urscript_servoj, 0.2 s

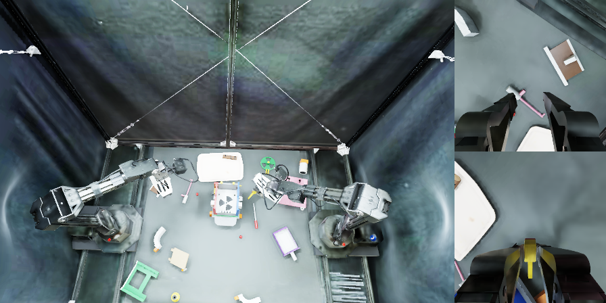R joints -27 0 41 -8 23 109, 178 -135 63, 24 34 -91, -57 -71 -42, 13. L joints 35 -18 31 0 75 4, 147 269 169, 0 0 -100, 86 50 0, 30. Camera -212 12 1254, 44 -1 -90, 2 -100 2
servoj([-0.4758, 0.0087, 0.7215, -0.1428, 0.4057, 1.8999]) # right
rq_move(203) # right
servoj([0.6130, -0.3058, 0.5489, 0.0055, 1.3024, 0.0722]) # left
rq_move(137) # left

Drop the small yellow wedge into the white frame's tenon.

servoj([-0.4564, -0.0448, 0.8045, -0.2027, 0.2502, 1.7647]) # right
rq_move(255) # right
rq_move(132) # left
